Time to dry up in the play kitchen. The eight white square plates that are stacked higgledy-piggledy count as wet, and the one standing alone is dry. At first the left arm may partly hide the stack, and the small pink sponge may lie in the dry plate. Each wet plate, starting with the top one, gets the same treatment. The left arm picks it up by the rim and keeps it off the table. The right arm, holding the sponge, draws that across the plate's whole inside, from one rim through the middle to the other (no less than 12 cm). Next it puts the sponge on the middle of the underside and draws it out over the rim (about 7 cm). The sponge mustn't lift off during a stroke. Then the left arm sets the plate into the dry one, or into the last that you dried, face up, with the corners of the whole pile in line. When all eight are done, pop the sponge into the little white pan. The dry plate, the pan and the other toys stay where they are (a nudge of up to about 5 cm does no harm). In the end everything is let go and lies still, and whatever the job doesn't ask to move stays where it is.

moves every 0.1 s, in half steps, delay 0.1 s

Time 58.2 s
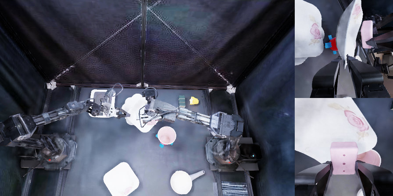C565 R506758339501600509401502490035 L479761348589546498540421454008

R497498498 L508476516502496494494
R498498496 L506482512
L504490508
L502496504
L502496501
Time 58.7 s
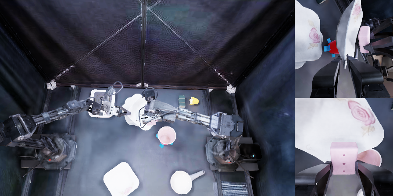C565 R505757338501600509401502490035 L480758350590544500539420454008

hold
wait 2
R485510479490502500490
R470518456483504500490
R467538444481502499490
R469548440483500500490
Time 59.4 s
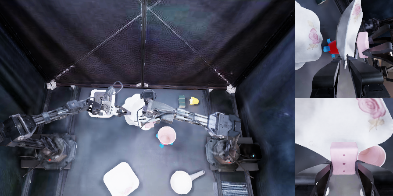C565 R502759334501600504400501492035 L480758350590544500539420454008

R480544463488496506490
R492540484491494509490
R502526511497494510490
R505510531502492511490
R506498549509494511490
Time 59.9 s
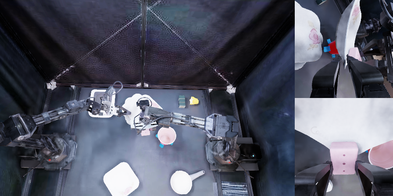C565 R498767329496600498401495488035 L480758350590544500539421454008

R503494564513498512490
R500490574522500511490 L501500496
R500488579527500510490 L501500496
R499488576535500513490
R499486576538500515490 L501500496
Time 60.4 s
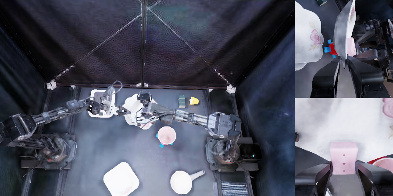C565 R496766340487599511402489484035 L480758351590544501540421454008

R502482576542502513490
R502478568542504513490
R505468558541504512490 L502498497
R508462557541502512490
R511456560537502510490
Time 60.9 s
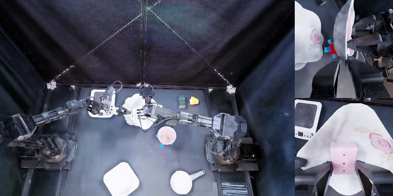C565 R495762353477589539403483482035 L480758351590544501540420454008

R513450561536504509490 L501500496
R514446562530504507490
R517440565525504506490
R515434565521504505490
R514426569518504506490
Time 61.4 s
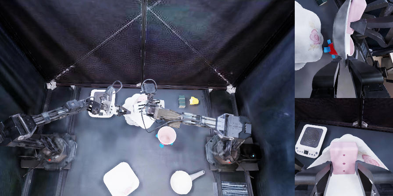C565 R495753363473578557404482479035 L480758351590544501540420455008

R531428570522498511490 L500494493497504498494
R548432567529494518490 L501490486493506493494
R549446558525494516490 L499488487493506493494
R560454554529494518490 L499482477488512489494
R569460545531492518490 L497476470483516483494
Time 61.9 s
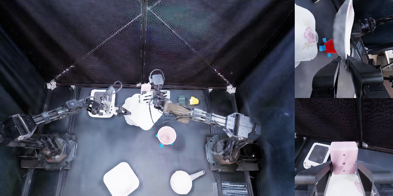C565 R500740373463564567407475472035 L481756348591541495535417456008

R573458519537486524490 L495470469476518478494
R572468500538484523490 L492470474472516477494
R569484476538484523490 L491476479471514479494
R567500462540484519490 L492474477471516479494
R556512444540482517490 L492480477471516482494
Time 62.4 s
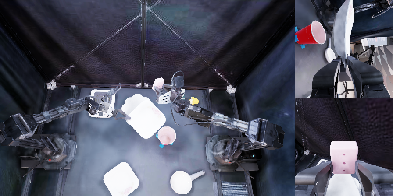C565 R515731375447535577416465458035 L481747337594522474513406467008

R543518430538482513490 L494478478471514482494
R525516442531484505490 L494488491479508488494
R515520439528488506490 L493490493481508486494
R511522434530490510490 L494486488479510485494
R507524436527490507490 L494488491479508488494
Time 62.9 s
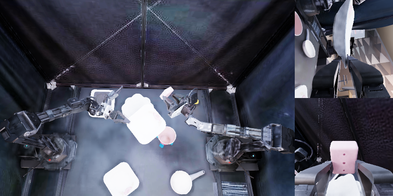C565 R523732362436509576426464443035 L480741331592505460497402482008

R498520434529490508490 L497488488479508488494
R493522431527490510490 L496488485478510486494
R489524427527490510490 L494488481479512488494
R482522425526492509490 L496486482481510486494
R478518425527492510490 L497486483481510486494
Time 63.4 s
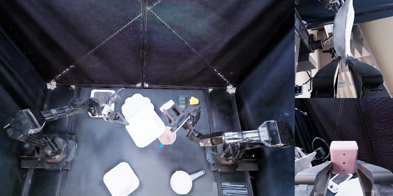C565 R522734346431487571436467431035 L480735326587489452485401496008

R474518420527492510490 L497484483481510486494
R484518447519494504490 L496494492484506491494
R482512447519494504490 L497492493486506492494
R475508442520496507490 L496492492484506491494
R465502425522492511490 L498488486481508489494
